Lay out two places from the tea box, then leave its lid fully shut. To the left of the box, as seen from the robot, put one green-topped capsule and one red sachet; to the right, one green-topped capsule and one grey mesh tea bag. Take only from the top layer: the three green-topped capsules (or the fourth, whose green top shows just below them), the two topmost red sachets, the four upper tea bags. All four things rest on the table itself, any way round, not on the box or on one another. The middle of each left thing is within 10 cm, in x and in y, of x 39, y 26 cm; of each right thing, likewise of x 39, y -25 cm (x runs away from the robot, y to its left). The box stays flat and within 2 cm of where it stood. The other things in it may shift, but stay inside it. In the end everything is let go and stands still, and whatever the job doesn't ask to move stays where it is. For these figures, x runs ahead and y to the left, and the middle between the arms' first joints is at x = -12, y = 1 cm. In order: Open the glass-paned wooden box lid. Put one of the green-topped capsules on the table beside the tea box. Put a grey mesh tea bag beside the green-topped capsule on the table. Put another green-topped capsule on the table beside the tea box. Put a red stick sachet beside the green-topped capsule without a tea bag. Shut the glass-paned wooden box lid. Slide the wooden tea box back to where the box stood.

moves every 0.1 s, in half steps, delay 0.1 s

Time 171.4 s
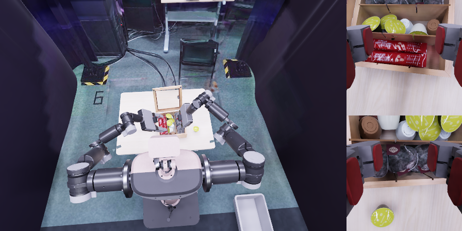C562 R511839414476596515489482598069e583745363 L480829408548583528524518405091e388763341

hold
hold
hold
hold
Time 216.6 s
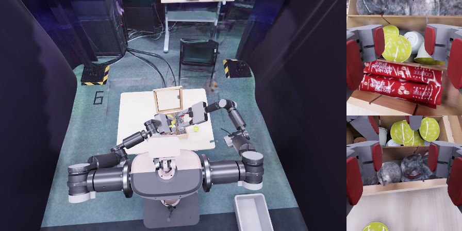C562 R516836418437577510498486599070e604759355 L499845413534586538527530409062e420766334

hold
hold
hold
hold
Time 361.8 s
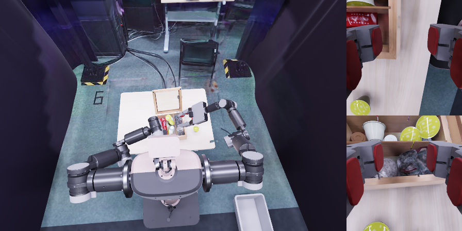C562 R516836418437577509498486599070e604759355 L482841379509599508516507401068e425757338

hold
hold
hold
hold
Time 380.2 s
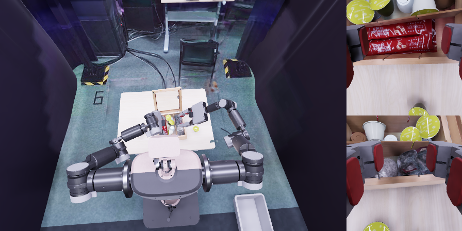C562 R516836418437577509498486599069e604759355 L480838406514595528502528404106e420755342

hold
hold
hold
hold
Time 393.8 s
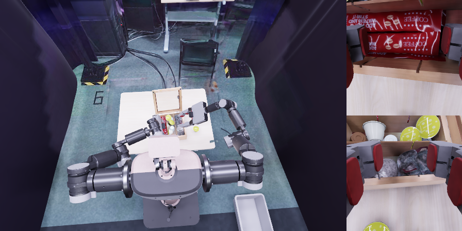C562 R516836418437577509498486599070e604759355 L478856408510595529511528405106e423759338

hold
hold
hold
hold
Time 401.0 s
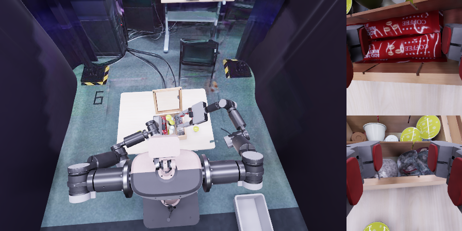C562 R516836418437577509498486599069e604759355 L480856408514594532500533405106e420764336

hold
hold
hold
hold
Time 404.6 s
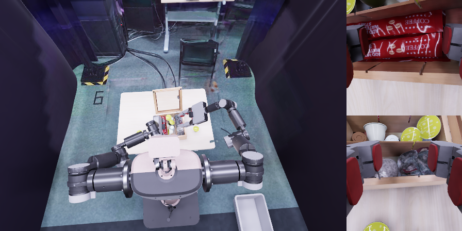C562 R516836418437577509498486599071e604759355 L479856410513593534500534406106e421764335

hold
hold
hold
hold
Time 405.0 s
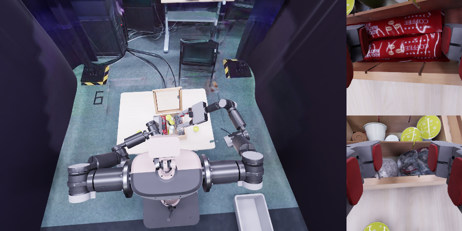C562 R516836418437577509498486599069e604759355 L479856409513593534500534406106e421764334

hold
hold
hold
hold
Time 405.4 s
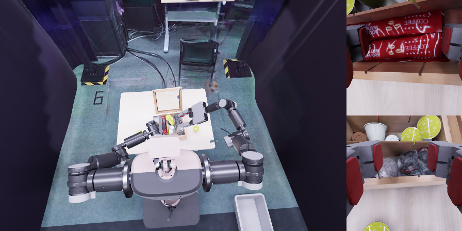C562 R516836418437577509498486599068e604759355 L479856409513593534500534406106e421764334

hold
hold
hold
hold
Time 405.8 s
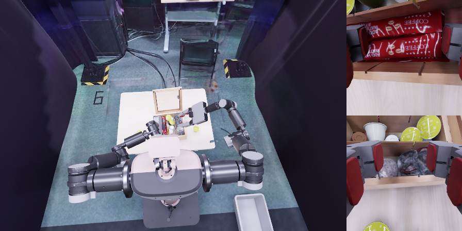C562 R516836418437577509498486599068e604759355 L479856409513593534500534406106e421764334

hold
hold
hold
hold
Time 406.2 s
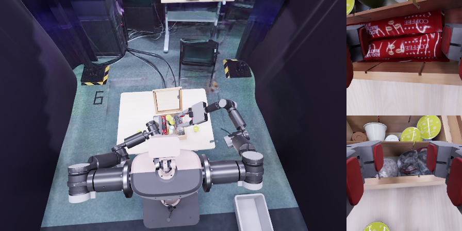C562 R516836418437577509498486599071e604759355 L479856409513593534500534406106e421764334

hold
hold
hold
hold
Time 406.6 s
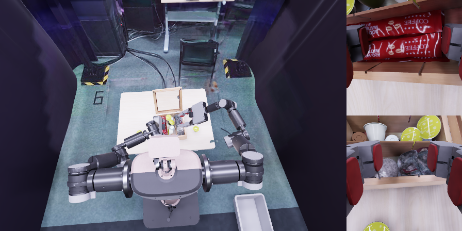C562 R516836418437577509498486599070e604759355 L479856409513593534500534406106e421764334

hold
hold
hold
hold
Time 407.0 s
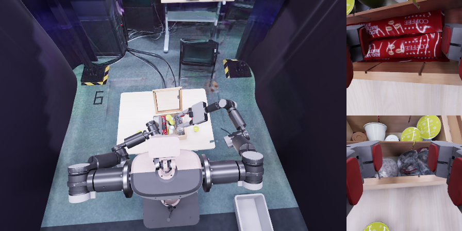C562 R516836418437577509498486599070e604759355 L479856409513593534500534406106e421764334

hold
hold
hold
hold
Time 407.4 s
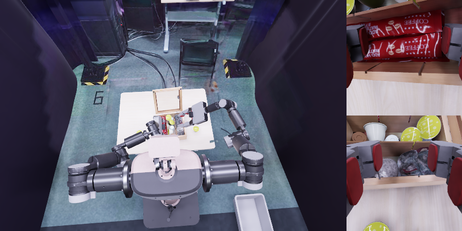C562 R516836418437577509498486599069e604759355 L479856409513593534500534406106e421764334

hold
hold
hold
hold
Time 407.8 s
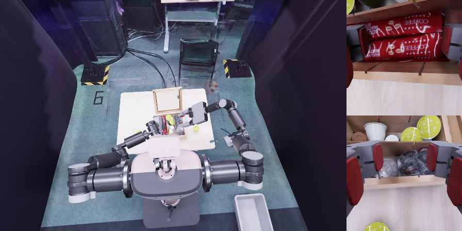C562 R516836418437577509498486599068e604759355 L479856409513593534500534406106e421764334

hold
hold
hold
hold
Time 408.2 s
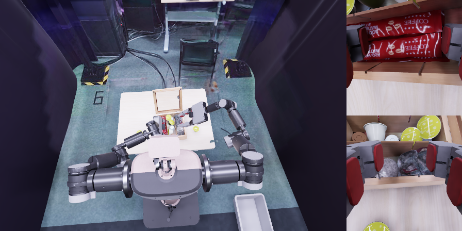C562 R516836418437577509498486599069e604759355 L479856409513593534500534406106e421764334

hold
hold
hold
hold
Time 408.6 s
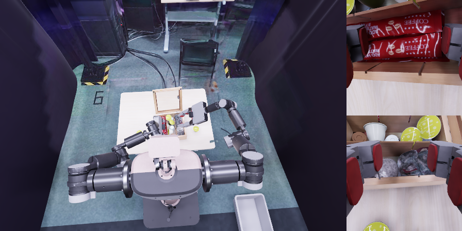C562 R516836418437577509498486599070e604759355 L479856409513593534500534406106e421764334

hold
hold
hold
hold
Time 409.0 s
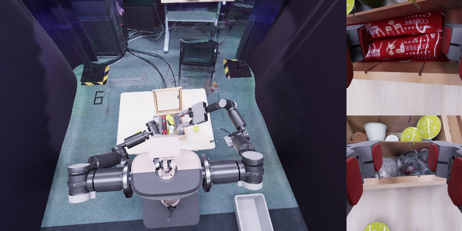C562 R516836418437577509498486599070e604759355 L479856409513593534500534406106e421764334

hold
hold
hold
hold
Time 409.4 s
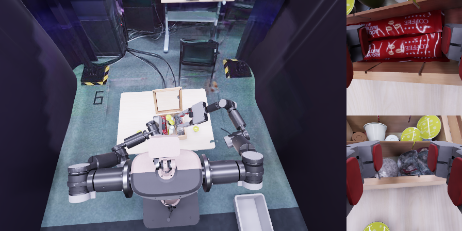C562 R516836418437577509498486599067e604759355 L479856409513593534500534406106e421764334

hold
hold
hold
hold
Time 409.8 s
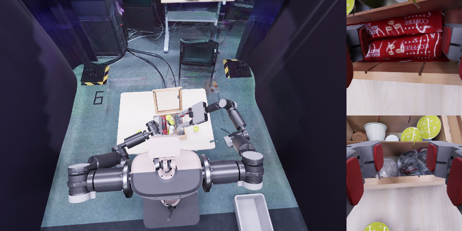C562 R516836418437577509498486599068e604759355 L479856409513593534500534406106e421764334

hold
hold
hold
hold
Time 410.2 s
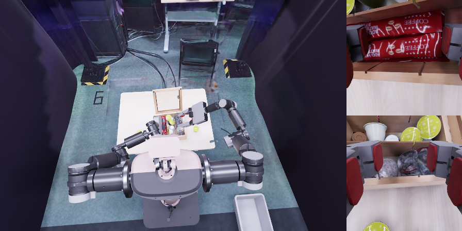C562 R516836418437577509498486599070e604759355 L479856409513593534500534406106e421764334

hold
hold
hold
hold
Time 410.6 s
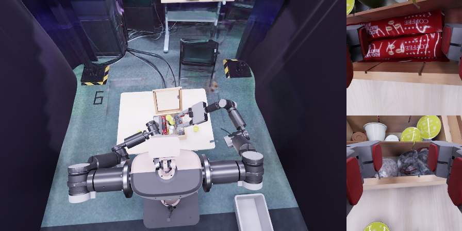C562 R516836418437577509498486599070e604759355 L479856409513593534500534406106e421764334

hold
hold
hold
hold
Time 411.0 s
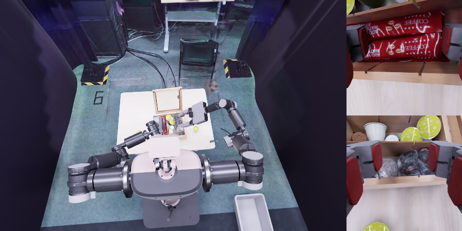C562 R516836418437577509498486599069e604759355 L479856409513593534500534406106e421764334

hold
hold
hold
hold
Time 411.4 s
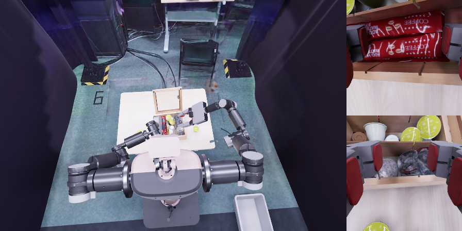C562 R516836418437577509498486599068e604759355 L479856409513593534500534406106e421764334

hold
hold
hold
hold
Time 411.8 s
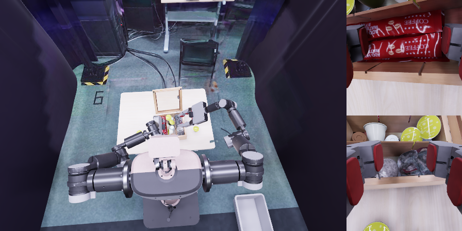C562 R516836418437577509498486599068e604759355 L479856409513593534500534406106e421764334

hold
hold
hold
hold
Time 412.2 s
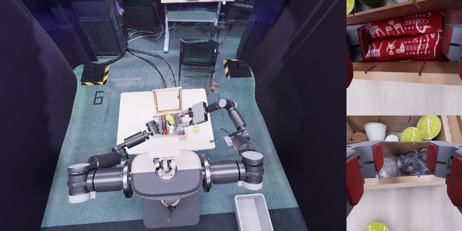C562 R516836418437577509498486599069e604759355 L479856409513593534500534406106e421764334

hold
hold
hold
hold
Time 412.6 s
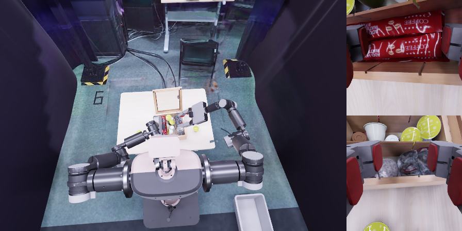C562 R516836418437577509498486599070e604759355 L479856409513593534500534406106e421764334

hold
hold
hold
L500494502
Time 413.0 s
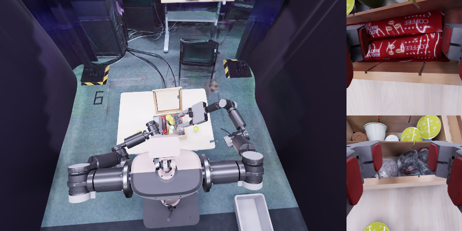C562 R516836418437577509498486599070e604759355 L479856409513593534500534406106e421764334

L500488502502502500500
L500482502
L500480502504502498500
L498478504508502499500
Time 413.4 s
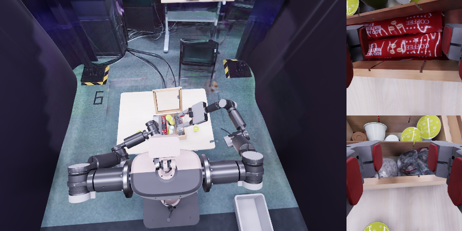C562 R516836418437577509498486599069e604759355 L479853410514593535500535406106e421765334

L496476504510502499500
L496474504514502499500
L496474502516500499500e496534468
L498486500508500501500e504520476
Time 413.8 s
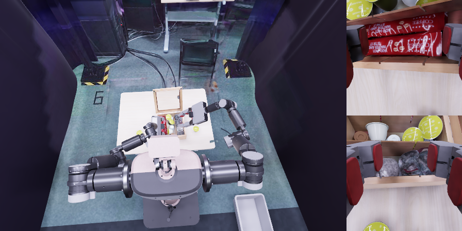C562 R516836418437577509498486599068e604759355 L478848411515589543499543410106e417770331

hold
hold
hold
hold
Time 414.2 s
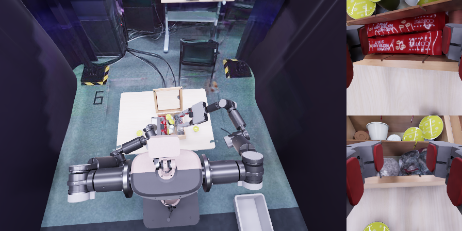C562 R516836418437577509498486599068e604759355 L478847411515588545499546411106e418772328

hold
hold
hold
hold
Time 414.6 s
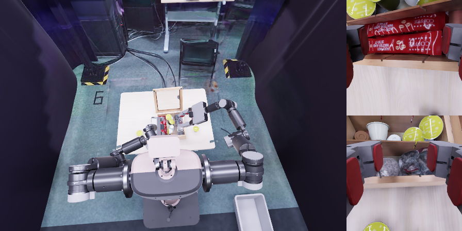C562 R516836418437577509498486599070e604759355 L478847411515588545499546411106e418772328

hold
hold
hold
hold
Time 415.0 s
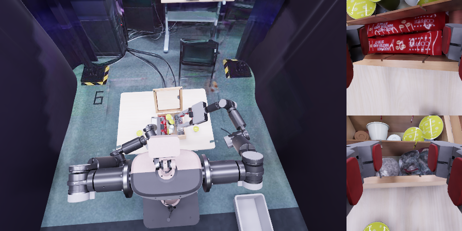C562 R516836418437577509498486599070e604759355 L478847411515588545499546411106e418772328

hold
hold
hold
hold
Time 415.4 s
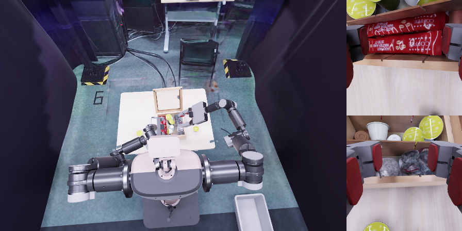C562 R516836418437577509498486599069e604759355 L478847411515588545499546411106e418772328

hold
hold
hold
hold
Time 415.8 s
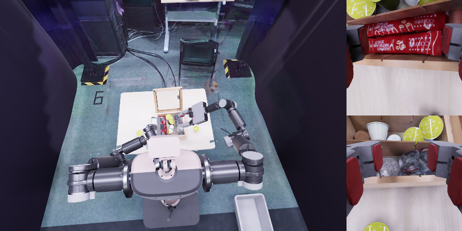C562 R516836418437577509498486599068e604759355 L478847411515588545499546411106e418772328

hold
hold
hold
hold
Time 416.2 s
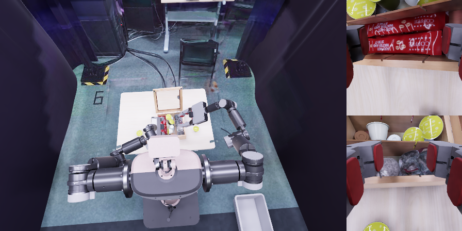C562 R516836418437577509498486599068e604759355 L478847411515588545499546411106e418772328

hold
hold
hold
hold
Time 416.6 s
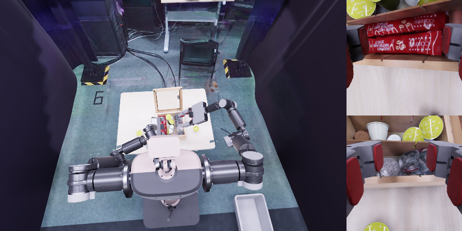C562 R516836418437577509498486599069e604759355 L478847411515588545499546411106e418772328

hold
hold
hold
hold
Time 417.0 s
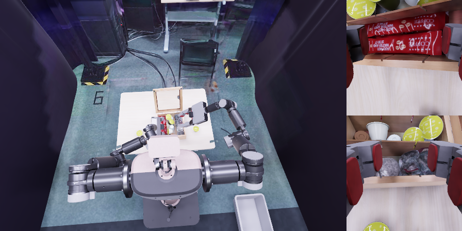C562 R516836418437577509498486599070e604759355 L478847411515588545499546411106e418772328

hold
hold
hold
hold
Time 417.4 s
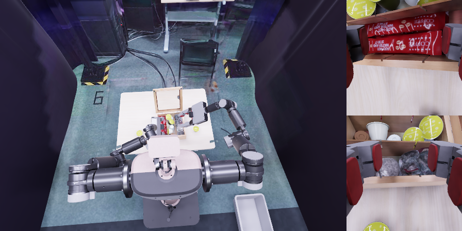C562 R516836418437577509498486599069e604759355 L478847411515588545499546411106e418772328

hold
hold
hold
hold
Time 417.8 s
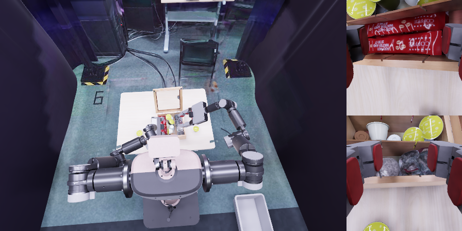C562 R516836418437577509498486599068e604759355 L478847411515588545499546411106e418772328

hold
hold
hold
hold
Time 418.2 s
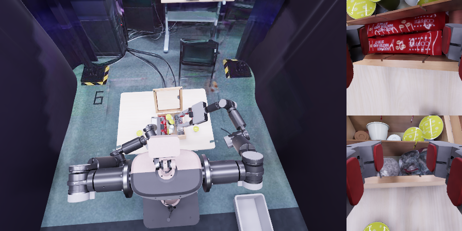C562 R516836418437577509498486599068e604759355 L478847411515588545499546411106e418772328

hold
hold
hold
hold
